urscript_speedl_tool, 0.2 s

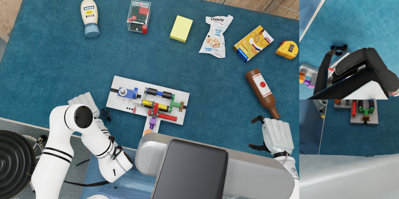R 344 933 68, -58 81 11, 19 -1 98, 69, tips -32 61 139, -36 143 137, -30 80 72, -46 83 67, -64 89 60. L -222 1038 165, 18 97 16, -51 -4 86, 70, tips 36 60 138, 39 143 136, 32 81 71, 49 85 65, 65 90 57. Camera 1125, 0 98 19, 100 0 0

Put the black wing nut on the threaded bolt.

speedl(in_tool([-0.182, 0.009, -0.123, -0.10, -0.01, 0.16]), a=5) # right
rq_move(55) # right
set_thumb([0.000, 0.000, 0.000]) # right
set_index([0.000, 0.000, 0.000]) # right
set_middle([0.000, 0.000, 0.000]) # right
set_ring([0.000, 0.000, 0.000]) # right
set_little([0.000, 0.000, 0.000]) # right
speedl(in_tool([0.000, 0.000, 0.000, 0.00, 0.00, 0.00]), a=5) # left
rq_move(50) # left
set_thumb([0.000, 0.000, 0.000]) # left
set_index([0.000, 0.000, 0.000]) # left
set_middle([0.000, 0.000, 0.000]) # left
set_ring([0.000, 0.000, 0.000]) # left
set_little([0.000, 0.000, 0.000]) # left
